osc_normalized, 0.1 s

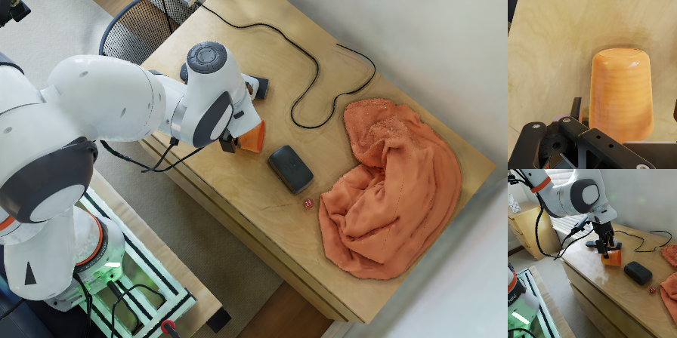R 419 -45 68, 8 -14 -99, 86 51 0, 89. Camera 163 -351 1281, 17 17 -97, 72 -69 0

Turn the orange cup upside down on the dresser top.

[-0.008, 0.019, -0.007, -0.094, -0.054, 0.000, -0.99]
